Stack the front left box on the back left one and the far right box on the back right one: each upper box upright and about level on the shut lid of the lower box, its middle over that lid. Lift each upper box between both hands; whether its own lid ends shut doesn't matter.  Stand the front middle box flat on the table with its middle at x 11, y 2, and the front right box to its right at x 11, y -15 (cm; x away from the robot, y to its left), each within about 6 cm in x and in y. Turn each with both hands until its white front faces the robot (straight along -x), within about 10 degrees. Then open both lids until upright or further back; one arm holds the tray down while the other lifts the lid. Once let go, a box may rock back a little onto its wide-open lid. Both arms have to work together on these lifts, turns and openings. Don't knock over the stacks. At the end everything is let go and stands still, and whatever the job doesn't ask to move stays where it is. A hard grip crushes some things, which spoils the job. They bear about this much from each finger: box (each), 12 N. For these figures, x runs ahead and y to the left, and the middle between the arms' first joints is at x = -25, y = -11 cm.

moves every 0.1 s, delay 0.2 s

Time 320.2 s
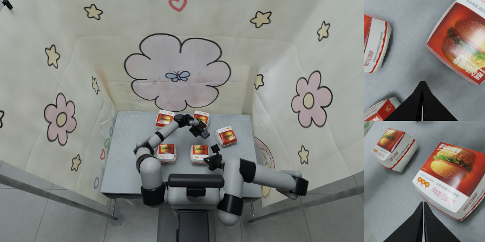C560 R532805359432561541572543555001e614717299 L532807398538590477422519441000e450743347

R530496518505490493500 L507499504504488503500
R529498517504491493500 L507499505504489502500
R529499517504491493500 L506500505504489502500
R533498520504491492500 L508500504504488502500
R522500512502495494500 L506499502502493501500
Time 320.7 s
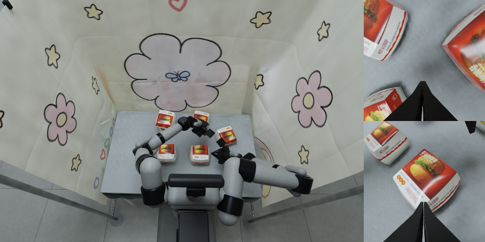C560 R545802368431564535564530571001e615710300 L536806401538592491435520427000e449744346

R521500512502496495500 L508498501502494500500
R525501515502494494500 L510497503503491501500
R534501520502494492500 L513497502503489501500
R520500513501496495500 L510498500502494500500e507508498
R518500513501496495500 L509498501503494500500e507508498
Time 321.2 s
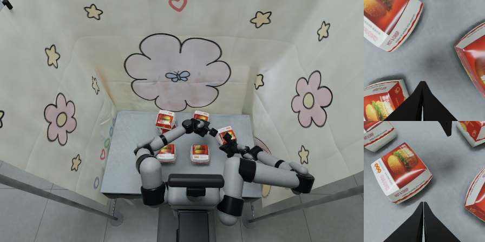C560 R558801377435569532558518580001e615708301 L539806403536593502448522418000e450745346

R524502516501495494500 L509499501502491500500
R533502521502495492500 L512495503503490500500
R520502513501497495500 L511496499502494500500
R516503513501497495500 L511498498502494500500
R521504517501495493500 L509498502502491500500
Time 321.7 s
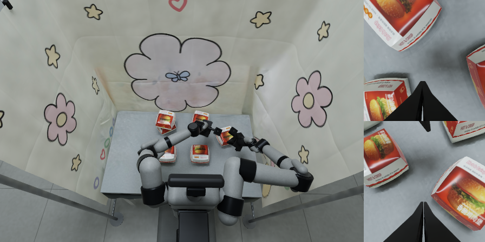C560 R571801386440574530552508585001e615709303 L543805404535593510459525412000e455748345

R530503524501496491500 L513498500502490500500
R519502515500498494500 L510499499502493500500
R514503516501497494500 L510499498502493500500
R518506521501496492500 L508501499502490501500
R522505525501497491500 L511501498503490501500
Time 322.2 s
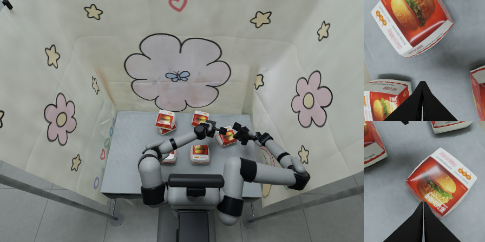C560 R581801395446580528546500589001e614714306 L548804404533593518472528408000e460750345

R513502518501497494500 L510501498502493500500
R507504515501497495500 L506502498502493500500
R506506514500498494500 L503503499502492501500
R505504513500499495500 L504503497501494500500
R502502511501499496500 L504502498501495500500
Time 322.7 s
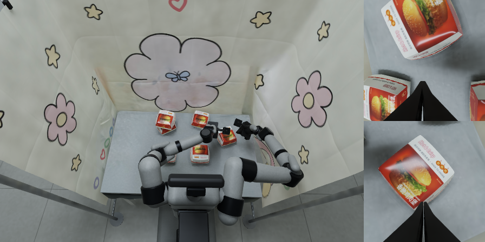C560 R588804405456585527540492591001e612720311 L552804404530592526486531406000e466752345

R505503509500499496500 L502502499501496501500
R504503506500500497500e498509503 L502502498501497501500
R503502505500500498500e498508501 L502501499501497500500
R501504503499499498500 L501502499501497500500
R500507501 L500503499501497501500
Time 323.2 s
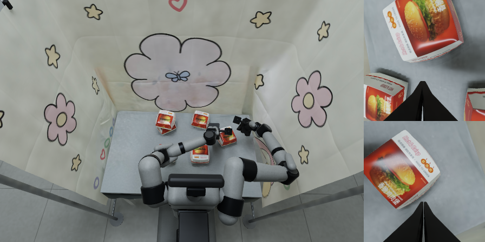C560 R591803411461587529537486592001e611724314 L554804403528591529492532406000e469753344

R503506502499500498500 L500502499501497501500
R503504501
R501502501
L499502500
R502501499 L499502500
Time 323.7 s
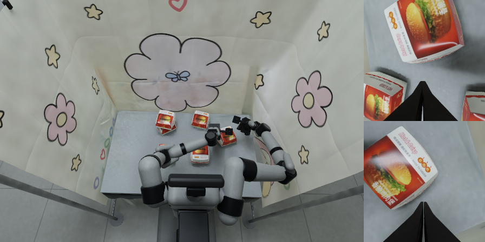C560 R591805412462588528535486593001e610726315 L555805402527591531495533406000e471754343

R502501498
R503501498
R502501499
hold
hold
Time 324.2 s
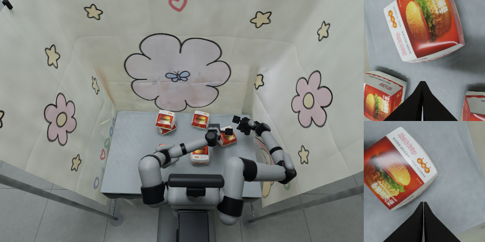C560 R591805413462588528536486592001e610726315 L555805402527591531496533406000e471754343

hold
hold
R500512500 L501511500
R500522500 L502521500
R500533500 L502531497499499499500
R499538501500501501500 L502534497
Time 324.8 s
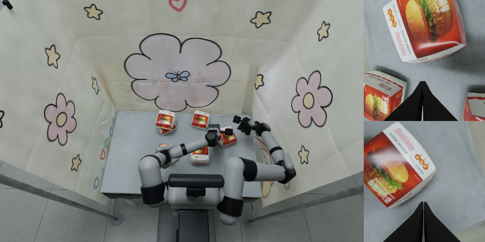C560 R592807413464589527536486592001e609728316 L555808402526591532496534406000e472755342

R499530501 L502525499
R499525504500501501500 L502522499498498499500
R502524507 L503521500498498499500
R499519504500501501500 L505516501
R491512500e494513499 L506511501
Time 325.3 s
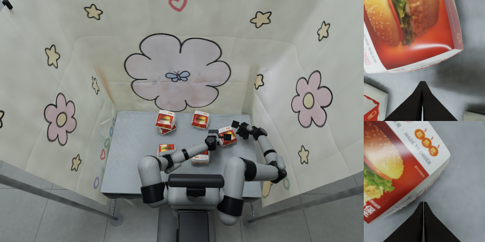C560 R594823413465590527538488592001e605737319 L555822401525592531498532405000e475760338

R489505499e498509496 L508502505
R490502497 L510498505
R490501496 L509497505
R492500497 L508497505
R492502497 L506497504
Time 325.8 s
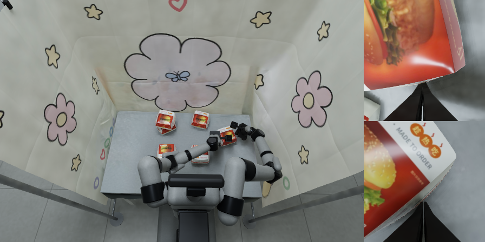C560 R592826414464589527538488592001e602742319 L558827401525592530498531405000e480761337

R492504498 L505497503
R491503497 L504497502
R491503497 L503496502
R491502497 L503495502
R491501498 L503494502
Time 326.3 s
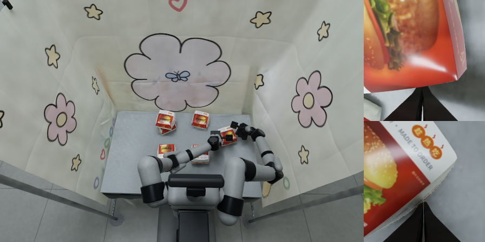C560 R593826414465590527539487591001e603741319 L559827401524592530498531405000e482760337

R492498498 L502493501
R492495498 L502490501
R493492499 L503487501
R494491499 L504485501
R494489500 L505484500
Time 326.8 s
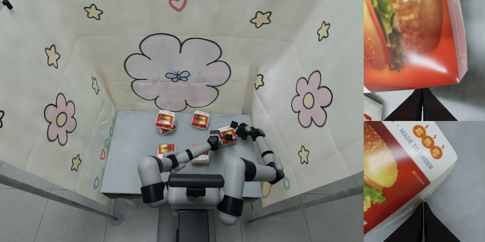C560 R592824413465590528539487591001e604740318 L558826402524592530499531405000e481760337

R493488500 L504484500
R493487500 L504482500
R493486500 L505481499
R494484500 L506480499
R494483500 L506479499
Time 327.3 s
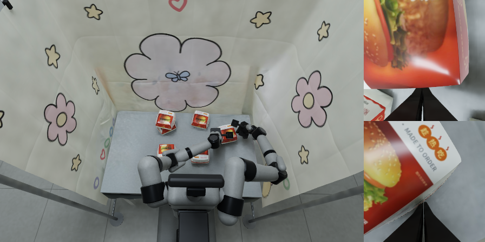C560 R593819413466590528540487591001e606737317 L558820403524592531500532405000e480758339

R494481501 L506478499
R493480501 L506477499
R493478501 L506474500
R493476502 L506472500
R493485501e503498497 L506481499
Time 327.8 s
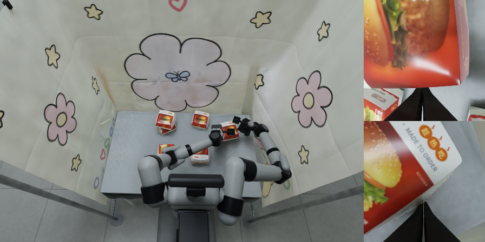C560 R593810414466590528540487591001e608732317 L559811405524592531500532405000e479755342

R493494500e501503497 L505491497
R492501497 L505498495
R492504496 L505498494
R492502498 L505498494
R493501498 L505498495
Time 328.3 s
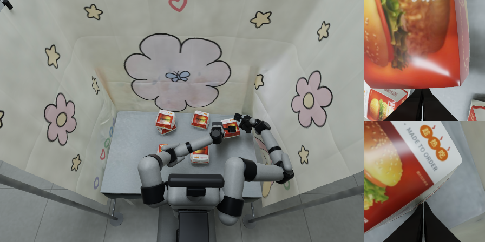C560 R594804416466590528540487591001e609730316 L559805406524592532500533406000e479752344

R493501498 L505497495
R493501499 L505497496
R493500499 L505498496
R488500504500499503500 L500497501499501498500
R482500509500499504500 L494497506499502497500
R474499516500500505500 L486496514500503496500
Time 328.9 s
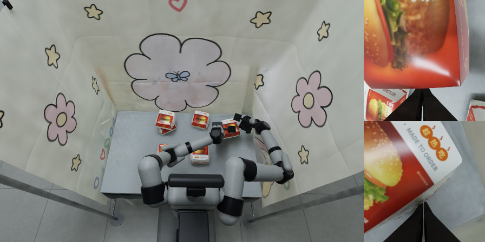C560 R593805415465590528540487591001e608730317 L559805406524592532500532405000e478752344

R469496520500500505500 L480494521500502495500
R465496522500500506500 L477494522500502495500
R465496521500500506500 L477494521500502496500
R465497519499501505500 L477495519500503496500
R465497518499501505500 L476494519500503496500
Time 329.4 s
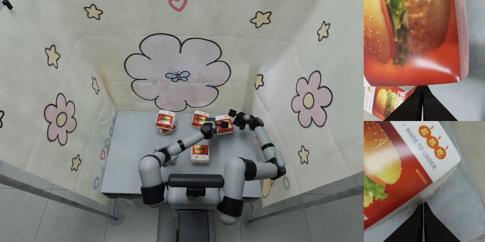C560 R583805424460587528542490590001e603735323 L549805415529590531500533405000e470754344

R464497517500501505500 L475494518500503496500
R465497516500502504500 L475493518500502497500
R465497516500503503500 L475493518501502497500
R466497517501503503500e480512513 L476492518501503497500
R467498515501503503500e481513511 L477494516501503497500
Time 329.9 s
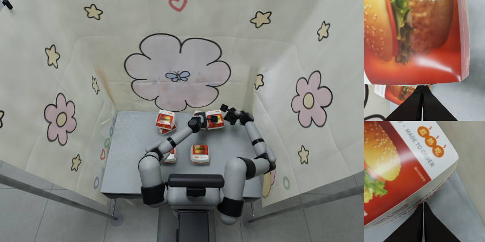C560 R569804432456585529547494588001e595739330 L534805425534589531499533406000e460753344

R468498514501504503500 L478495515501503497500
R471501511501505502500 L480499512501502498500
R474501510501504502500 L483500510501502498500
R484501506 L492500506
R487502505501503501500 L495501505
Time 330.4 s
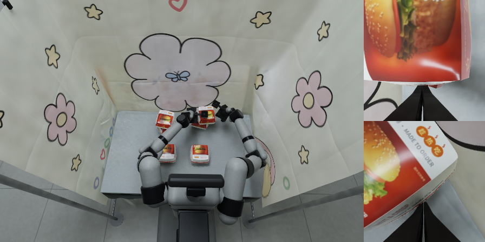C560 R556804438457584533554494584001e588743335 L521804433537587533498536407000e453752344

R488503506501504501500 L497502505501501497500
R487502505501502501500 L497501505501501497500e500505497
R489503503501502502500 L497502504
R492504503 L501504502501501499500
R493506502500502501500 L502503502
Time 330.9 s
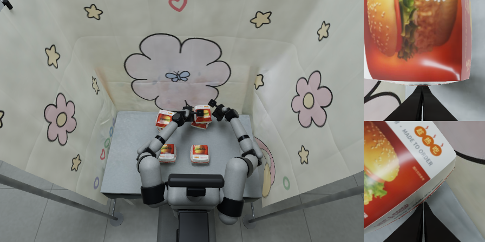C560 R551805441458583536557494582001e584745337 L516805437539586533498537407000e452753343

R495504502 L504501502
R496502503 L504501502
R497504502 L506500502
R497505502 L506501502502501498500
R497504502 L506501502
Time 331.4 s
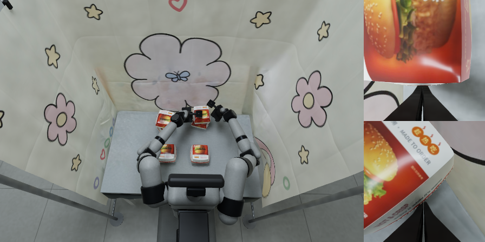C560 R549808441458583537559494580001e582746338 L515809437539586533498536407000e452753343

R496503502 L505500501
R497503501 L506498501
R496502500 L506498500
R496501500 L506498500
R497502500 L506498500
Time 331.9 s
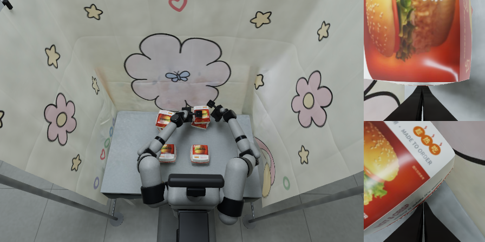C560 R549808442458583537559493580001e581747338 L515809438540585534498538408000e452754342

R497502500 L506498500
R497502500 L506498500
R497502500 L506498500
R500502500 L502498500
R504501501 L499498499
R509498501 L492496499
R514495501 L487494498
R517485502 L487484498
R520475504501502500500 L486477499
R516463496505500498500 L486465493501500501500
R513458488508498497500 L486454489504501502500
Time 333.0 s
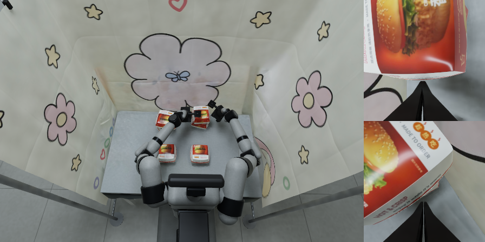C560 R550807441456582535557496582001e584746337 L513805436542584534497539408000e448754341

R510476475509496494517 L489463481506502503500
R511498467509496493517 L492480473506503504500
R510509466507496494509 L492494473505503503500
R506510467506496495538 L490499475505502503500e481506480
R503506468508495496537e519507467 L489497477506501503500e482505480
